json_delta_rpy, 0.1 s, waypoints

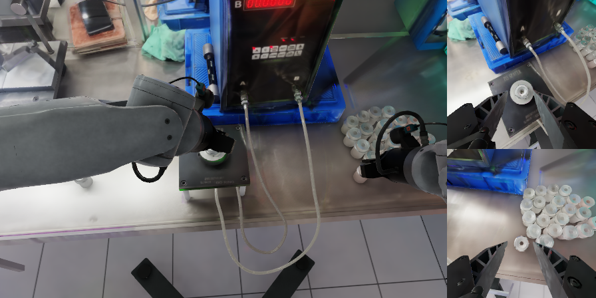R 402 -335 83, 49 6 -87, 14 -99 0, 44. L 436 21 164, 44 -23 -87, -46 -89 1, 45. Camera 102 7 715, 49 -3 -87, -5 -100 0

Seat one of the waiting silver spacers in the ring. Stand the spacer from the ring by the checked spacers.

{"right": {"position": {"x": -0.1, "y": 0.0, "z": -4.0}, "rotation": {"roll": 0.5, "pitch": -0.4, "yaw": 0.1}}, "left": {"position": {"x": 0.7, "y": -2.6, "z": -6.3}, "rotation": {"roll": 0.0, "pitch": -0.1, "yaw": -0.1}, "grip": 0.53}}
